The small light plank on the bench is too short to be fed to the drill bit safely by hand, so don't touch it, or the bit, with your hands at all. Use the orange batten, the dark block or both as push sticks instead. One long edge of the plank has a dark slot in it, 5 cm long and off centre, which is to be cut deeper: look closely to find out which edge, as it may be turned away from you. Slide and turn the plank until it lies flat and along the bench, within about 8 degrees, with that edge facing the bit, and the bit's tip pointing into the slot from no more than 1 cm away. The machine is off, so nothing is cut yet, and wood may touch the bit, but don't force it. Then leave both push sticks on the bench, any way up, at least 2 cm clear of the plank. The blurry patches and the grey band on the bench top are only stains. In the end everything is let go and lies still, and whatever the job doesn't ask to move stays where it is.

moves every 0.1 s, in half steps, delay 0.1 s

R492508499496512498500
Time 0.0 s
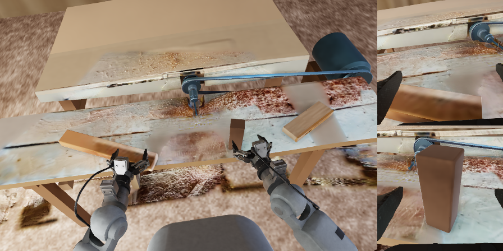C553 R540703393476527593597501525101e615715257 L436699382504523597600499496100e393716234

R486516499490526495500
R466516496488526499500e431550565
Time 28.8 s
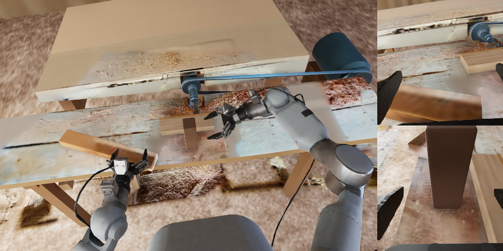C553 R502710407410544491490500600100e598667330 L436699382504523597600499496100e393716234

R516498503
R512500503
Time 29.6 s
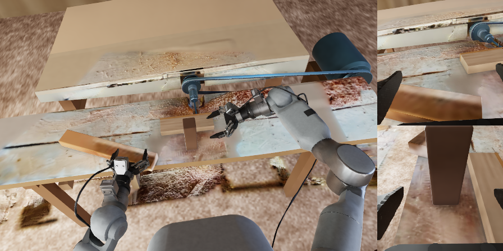C553 R505710408410544492491500600100e598666330 L436699382504523597600499496100e393716234

hold
hold
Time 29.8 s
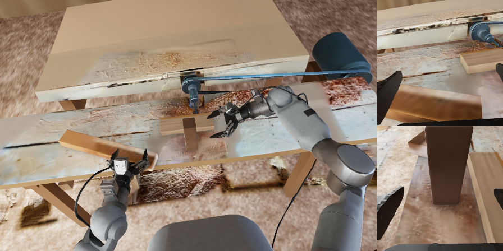C553 R505710408410544492491500600100e598666330 L436699382504523597600499496100e393716234

hold
hold
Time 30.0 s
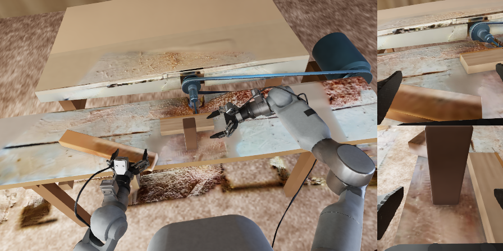C553 R505710408410544492491500600100e598666330 L436699382504523597600499496100e393716234

hold
hold
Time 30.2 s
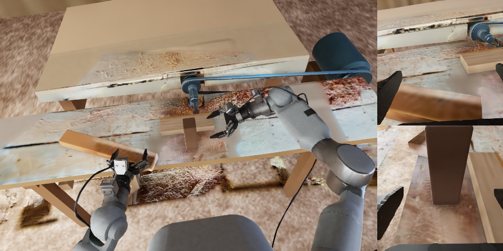C553 R505710408410544492491500600100e598666330 L436699382504523597600499496100e393716234

done
